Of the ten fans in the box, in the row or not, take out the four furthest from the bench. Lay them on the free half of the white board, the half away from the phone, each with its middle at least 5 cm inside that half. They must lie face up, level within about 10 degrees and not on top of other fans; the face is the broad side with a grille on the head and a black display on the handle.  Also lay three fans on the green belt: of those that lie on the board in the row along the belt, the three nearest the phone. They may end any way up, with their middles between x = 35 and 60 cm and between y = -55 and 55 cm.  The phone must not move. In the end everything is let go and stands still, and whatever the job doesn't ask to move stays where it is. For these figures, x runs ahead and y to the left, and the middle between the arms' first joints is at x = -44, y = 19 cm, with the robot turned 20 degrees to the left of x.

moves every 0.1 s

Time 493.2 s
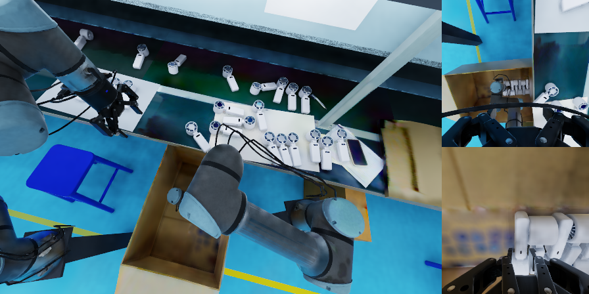C565 R495774275547588492523497597034 L438617322525597492530500595087

R503505497
R503504497
R503504497
R503504497
R503504497
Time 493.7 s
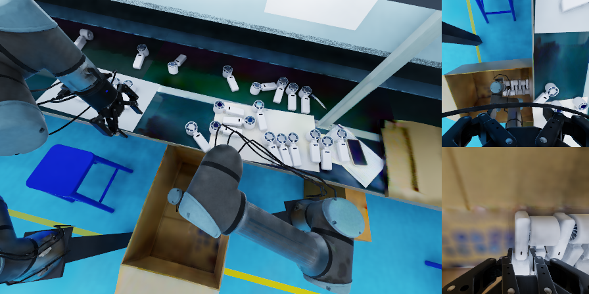C565 R495775275547588492522497597034 L438617322525597492530500595087

R503505497
R503505497
R503505497
R503505497
R503505498
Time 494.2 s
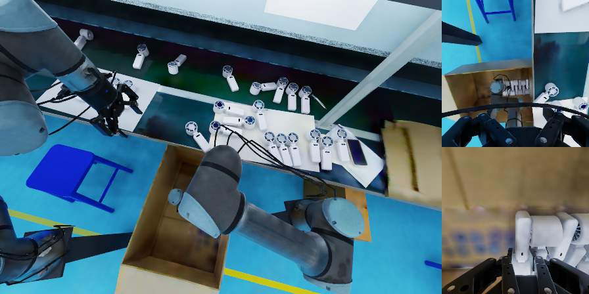C565 R496776274547588492522497597034 L438617322525597492530500595087

R503504498
R503504498
R503504498
R503505498
R504505498
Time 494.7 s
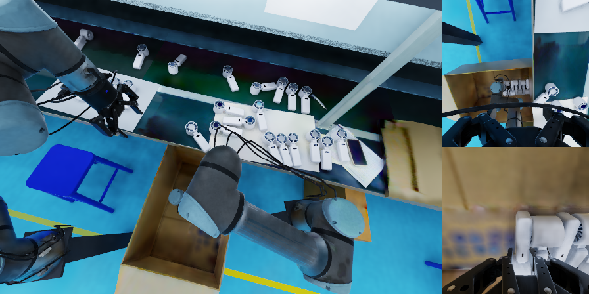C565 R496777274547588492522497597034 L438617322525597492530500595087

R504505498
R503504498
R503504498
R503504498
R503505499
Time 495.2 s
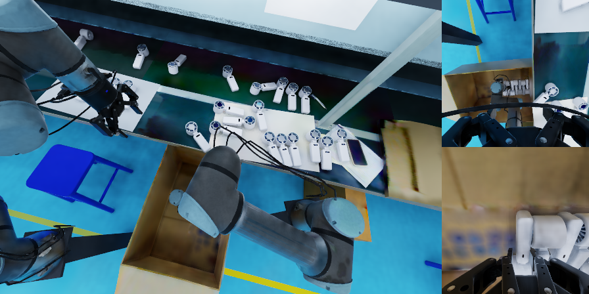C565 R497778274547588492522497597034 L438617322525597492530500595087

R503505499
R503504499
R502503499
R502502499
R502502499
R502502499
R502501499
hold
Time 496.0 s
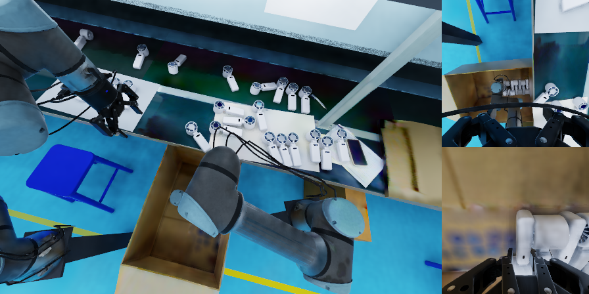C565 R498779274547588492523497597034 L438617322525597492530500595087

hold
hold
hold
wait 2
R499500500500500500467
R499500500500500500467
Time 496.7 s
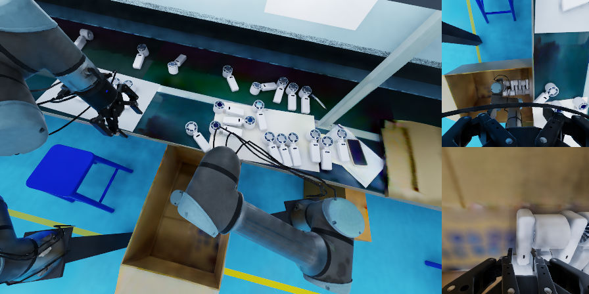C565 R498779273547588492523497597034 L438617322525597492530500595087

R499500500500500500467
hold
R499500500500500500476
R499500500500500500476
R500500500500500500476
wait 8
R499494499
R499488497
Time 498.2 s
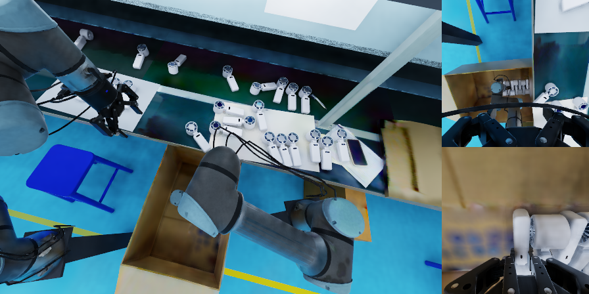C565 R498779273547588492523497597025 L438617322525597492530500595087

R498466497
R496445498
R496428501
R497417503
R498412507506497499490
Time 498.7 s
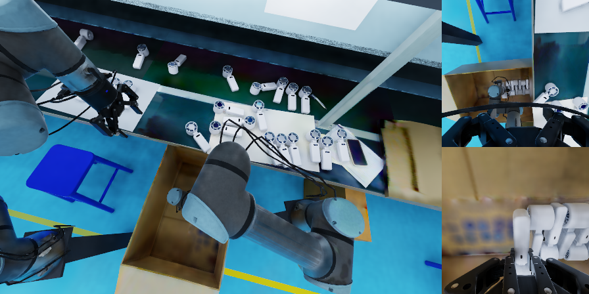C565 R497763273547588492522497597025 L438617322525597492530500595087

R499409510511495499490
R499430509511495499490
R500430512514493499490
R500428515516492499490
R501422520518490499490
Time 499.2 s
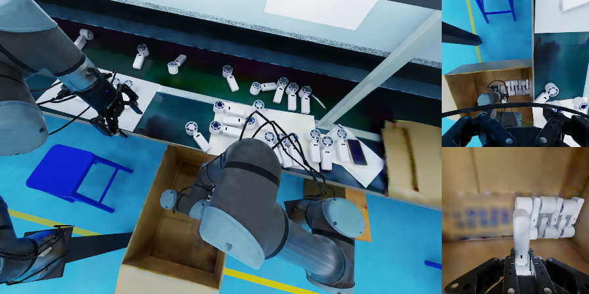C565 R497740276548587506516485597025 L438617322525597492530500595087

R501416523520489499490
R502413528521488499490
R501433522517491499490
R502432525517491499490
R502432528518491499490
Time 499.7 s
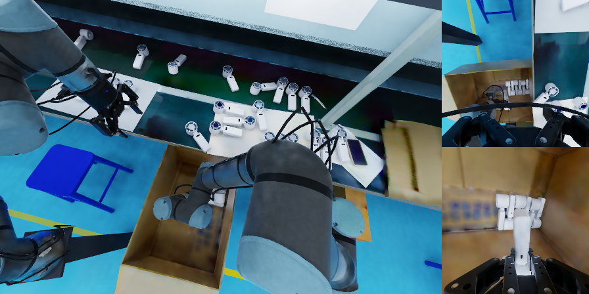C565 R498718283548584527506466594025 L438617322525597492530500595087

R503426533519490499490
R504421539521489499490
R505419543522489499490
R504437534517491499490
R504438537517491499490
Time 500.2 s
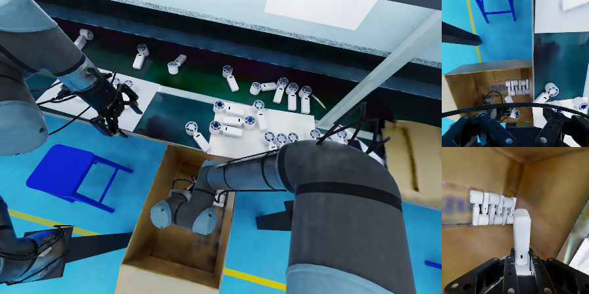C565 R499696294544575549496448585025 L438617322525597492530500595087

R505437540517491498490
R506433547519490498490
R507429552520489498490
R508428557522488498490
R506444545517491499490
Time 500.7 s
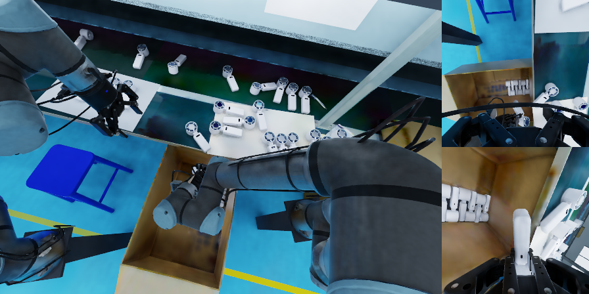C565 R501677308539563567486432572025 L438617322525597492530500595087

R507444547517491499490
R507444549517491499490
R508440556519490499490
R509438562521489499490
R511436566522489499490
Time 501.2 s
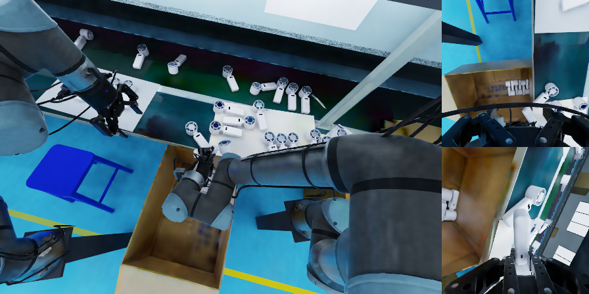C565 R502660324532549581478420557024 L438617322525597492530500595087

R510450551517492499490
R509466535512495499490
R507480519507498499490
R504490510504499499490
R502495505
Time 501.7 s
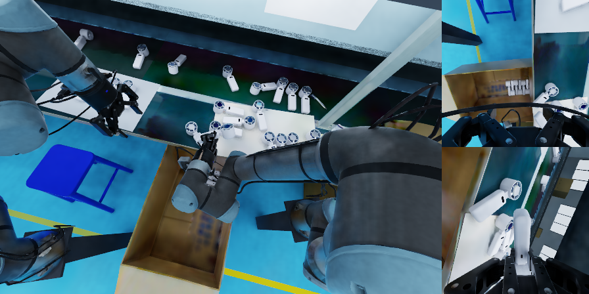C565 R504650334527539588475414545024 L438617322525597492530500595087

R501497502
R501498501
hold
hold
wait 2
R501502500
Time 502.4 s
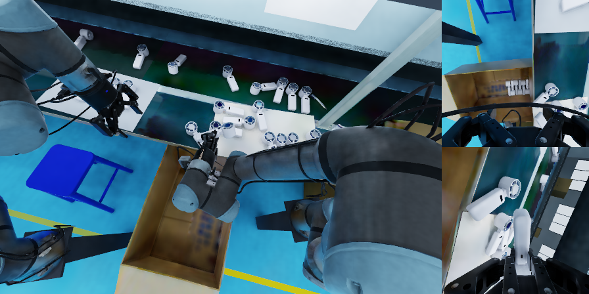C565 R505650335527537589474414544024 L438617322525597492530500595087

R505506503
R512512506499501501490
R520519510
R529526513
R538530515498500500490
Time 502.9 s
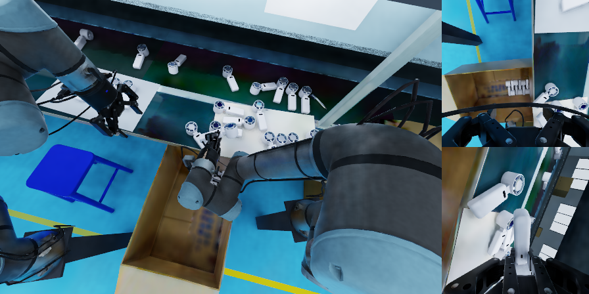C565 R509654337528538588475414545024 L438617322525597492530500595087

R545532516
R551531515
R554529513
R556525510
R555521507
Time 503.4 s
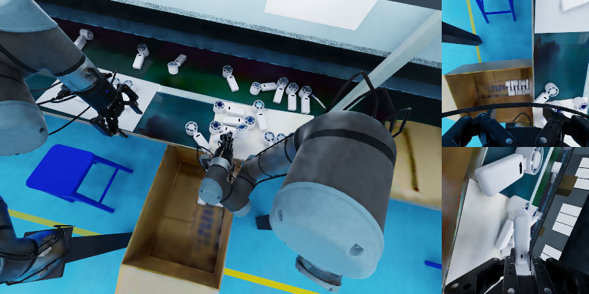C565 R524662341528539588475415546024 L438617322525597492530500595087

R553516505501500500490
R547511502
R539507501
R529504500
R519502500
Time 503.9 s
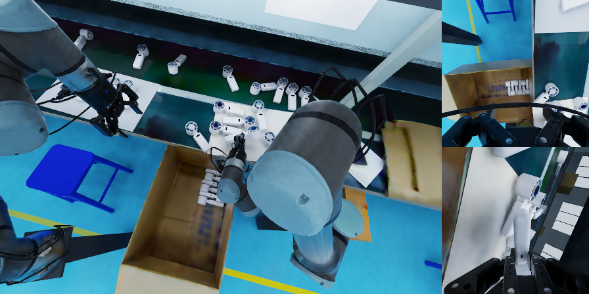C565 R537666342528539588475415546024 L438617322525597492530500595087

R511501500
R506501500
R503501500
hold
hold
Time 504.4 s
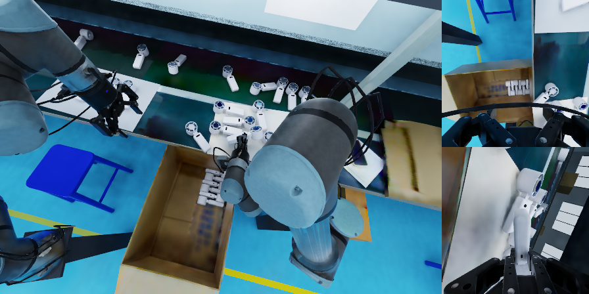C565 R539666342528539588475414545024 L438617322525597492530500595087

hold
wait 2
R499506500
R499512500
R499517500
R499516500
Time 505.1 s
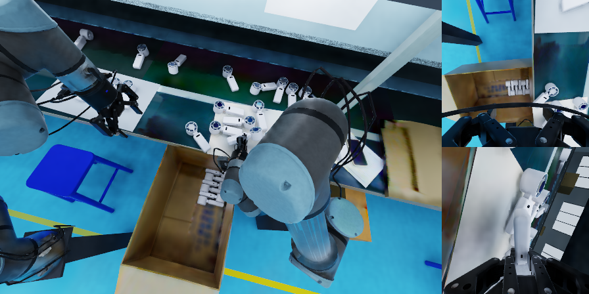C565 R540668342528539588475415546024 L438617322525597492530500595087

R499518500
R499519500
R499521500
R499518500
R499515500
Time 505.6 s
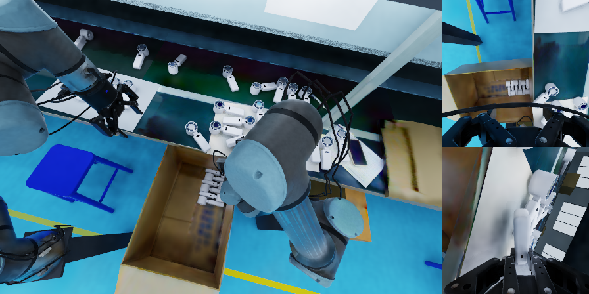C565 R539674342528539588475415546024 L438617322525597492530500595087

R500512500
R500509500501500500514
R500507500501500500510
R500504500501500500510
R499502500501500500510
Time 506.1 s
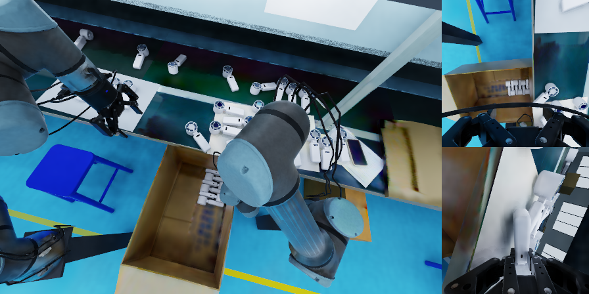C565 R540677342528538588475414545031 L438617322525597492530500595087

R501500494501500500510
R502499489
R504499483
R506499479
R506499481
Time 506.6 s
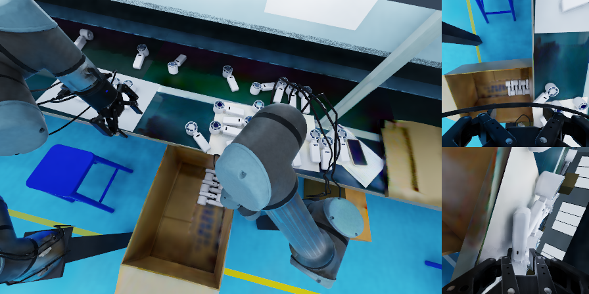C565 R540677339528538588475414545034 L438617322525597492530500595087

R498481481500500500516
R490464481500500500516
R474453494500500500540
R461448508500500500540
R463457514500500500540
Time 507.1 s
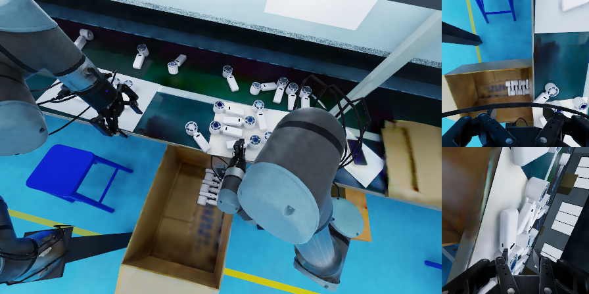C565 R536668335528538588474414545055 L438617322525597492530500595087

R468468516500500500538
R476478513500500500529
R483485511500500500515
R487489509500500500508
R489491507
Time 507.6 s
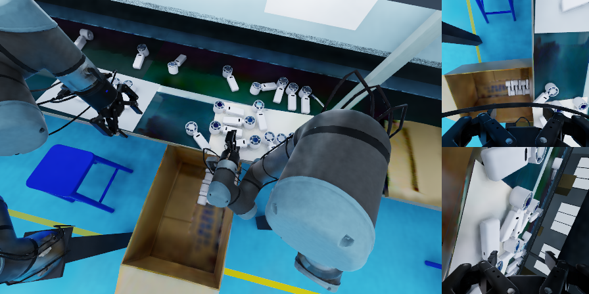C565 R528661339528538588474414545088 L438617322525597492530500595087

R491493507
R492494506
R493495505
R494495505
R494495505
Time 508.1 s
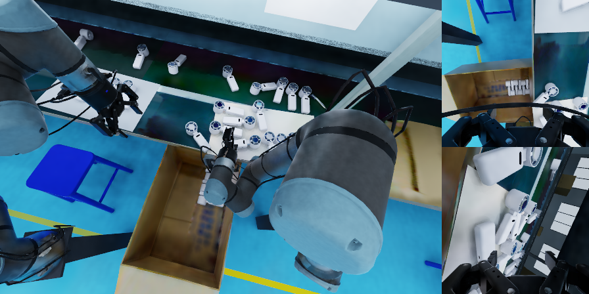C565 R526660341528538588474414545088 L438617322525597492530500595087

R495496504
R495496504
R496497504
R496497503
R496497503
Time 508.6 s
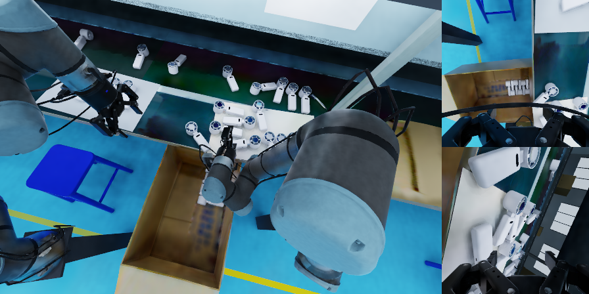C565 R525659342528538588474414545088 L438617322525597492530500595087

R496497503
R497497503
R497497503
R497497503
R497497503
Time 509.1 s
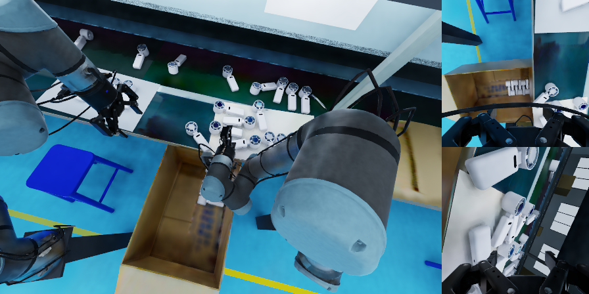C565 R524659343528538588474414545088 L438617322525597492530500595087

R497497503
R497497502
R497497502
R497497502
R498497501
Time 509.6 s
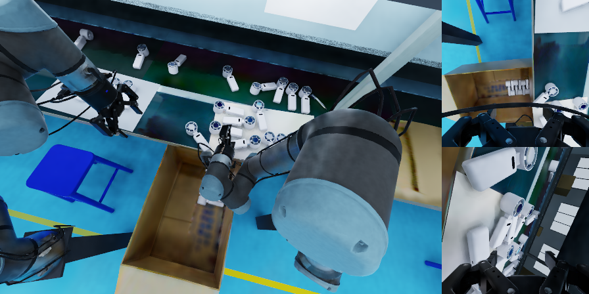C565 R523658343528538588474414545088 L438617322525597492530500595087

R499498501
R499498501
hold
hold
hold
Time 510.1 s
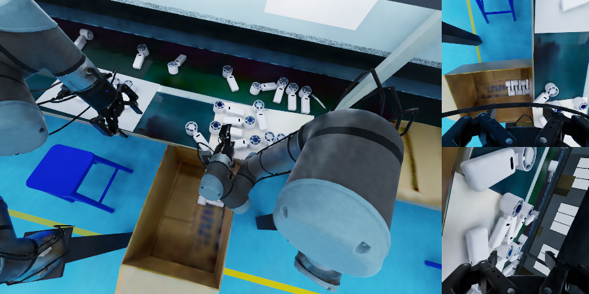C565 R523658344528538588474414545088 L438617322525597492530500595087

hold
hold
hold
hold
hold
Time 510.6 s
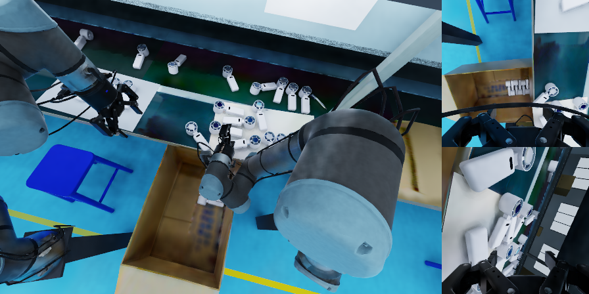C565 R523658344528538588474414545088 L438617322525597492530500595087

hold
hold
hold
hold
hold
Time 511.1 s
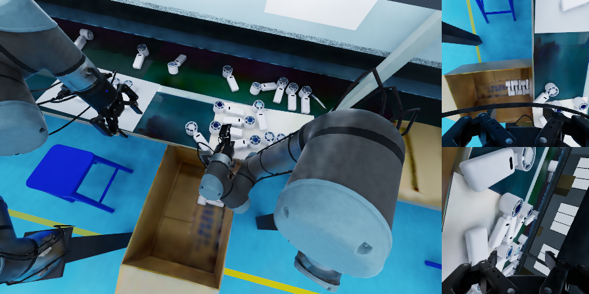C565 R523658344528538588474414545088 L438617322525597492530500595087

done
